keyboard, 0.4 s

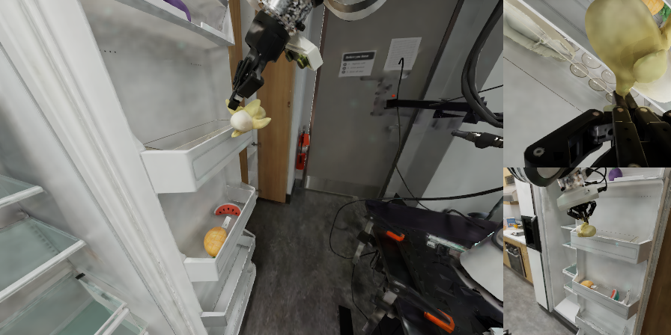R -44 34 405, -55 83 13, 24 30 -92, 5. Camera 521, -1 45 89, 100 3 0

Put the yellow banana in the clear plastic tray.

> a50 r20 s4 i7 q11 j6 x4
